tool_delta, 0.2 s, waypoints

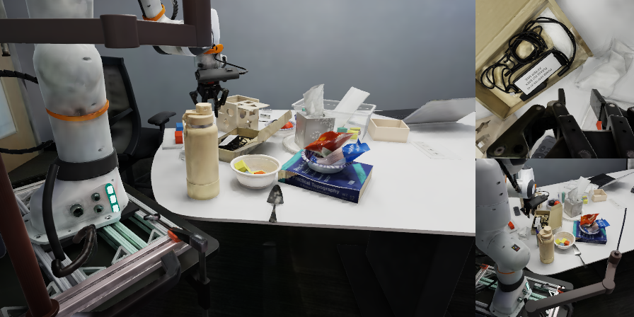R -96 291 1054, 1 99 11, -94 5 -34, 36. Camera 442, 0 40 92, 100 0 0

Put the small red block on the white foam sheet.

R539491483500502494501
